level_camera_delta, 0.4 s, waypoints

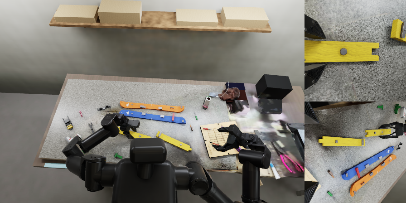R 379 1090 414, -59 72 36, 47 -5 88, 103. L -143 1326 533, 32 94 -10, -29 0 -96, 52. Camera 1344, 0 85 53, 100 0 0

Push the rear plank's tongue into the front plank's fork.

R482514505494471495500 L502500499500501499448
